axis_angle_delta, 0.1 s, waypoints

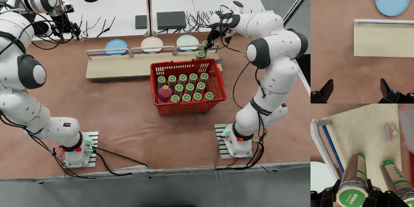R 636 -408 190, 6 27 -96, -96 27 1, 54. L 549 496 398, -9 0 -100, 1 -100 0, 89. Camera -293 11 1165, 44 -1 -90, -6 -100 -2

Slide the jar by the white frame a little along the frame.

right position: 0.2 0.0 0.0; rotation: 0.47 -0.73 0.50 0.3; gripper: 1.3
